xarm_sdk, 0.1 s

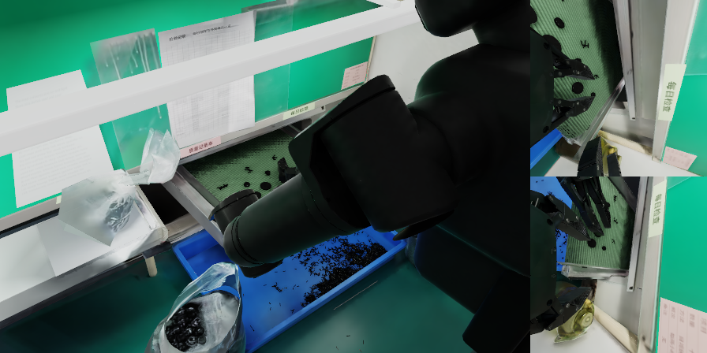R 484 -228 246, 80 13 -59, 16 -99 1, 103. L 530 -99 216, 83 -47 -31, -49 -87 0, 41. Camera -180 503 942, 62 -44 -64, -58 -81 0
right.set_servo_cartesian([484.0, -228.3, 246.2, 179.4, -53.9, 9.9])
right.set_gripper_position(850)
left.set_servo_cartesian([530.3, -98.6, 216.0, -179.5, -72.0, -29.9])
left.set_gripper_position(341)

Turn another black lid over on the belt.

left.set_servo_cartesian([530.1, -97.1, 199.7, -179.4, -71.9, -30.1])
left.set_gripper_position(347)
